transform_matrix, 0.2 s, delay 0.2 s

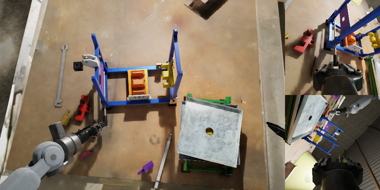R 385 -351 263, 44 89 5, -53 22 82, 27. L 392 233 72, 59 -43 -69, 13 -79 60, 16. Camera 156 56 1149, 32 3 -95, 8 -100 0
right matrix: -0.724 -0.528 0.445 0.385 0.392 0.215 0.894 -0.351 -0.568 0.821 0.051 0.263; gripper: 0.027
left matrix: 0.801 0.126 0.586 0.392 0.440 -0.787 -0.432 0.233 0.407 0.604 -0.685 0.072; gripper: 0.016

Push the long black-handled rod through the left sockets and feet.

right matrix: -0.723 -0.528 0.444 0.385 0.392 0.215 0.894 -0.351 -0.568 0.821 0.052 0.263
left matrix: 0.801 0.127 0.585 0.397 0.440 -0.787 -0.433 0.234 0.405 0.604 -0.686 0.071; gripper: 0.000
